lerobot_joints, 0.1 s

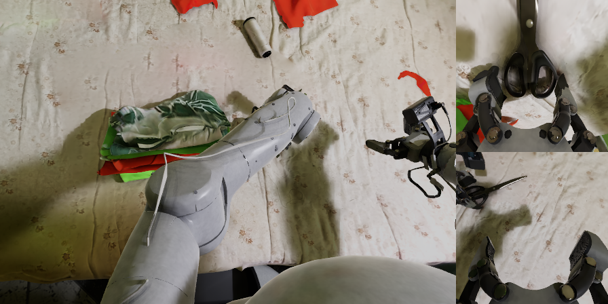R joints -99 -60 109 -111 -51 -32 52, 409 -333 158, 66 36 -66, 48 -88 1, 121. L joints 31 -104 -14 -36 38 12 -60, 436 -82 9, 14 -10 -98, -62 -79 -1, 82. Camera 148 198 854, 28 -19 -94, -6 -98 18
{"right_j1.pos": -99.3, "right_j2.pos": -60.0, "right_j3.pos": 108.6, "right_j4.pos": -111.1, "right_j5.pos": -51.4, "right_j6.pos": -32.5, "right_j7.pos": 52.2, "right_grip.pos": 100, "left_j1.pos": 31.3, "left_j2.pos": -103.9, "left_j3.pos": -14.3, "left_j4.pos": -35.7, "left_j5.pos": 37.6, "left_j6.pos": 11.6, "left_j7.pos": -59.7, "left_grip.pos": 68}

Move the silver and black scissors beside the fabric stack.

{"right_j1.pos": -99.3, "right_j2.pos": -60.0, "right_j3.pos": 108.6, "right_j4.pos": -111.1, "right_j5.pos": -51.4, "right_j6.pos": -32.5, "right_j7.pos": 52.2, "right_grip.pos": 99, "left_j1.pos": 31.1, "left_j2.pos": -102.4, "left_j3.pos": -14.4, "left_j4.pos": -39.1, "left_j5.pos": 37.7, "left_j6.pos": 12.9, "left_j7.pos": -61.1, "left_grip.pos": 34}
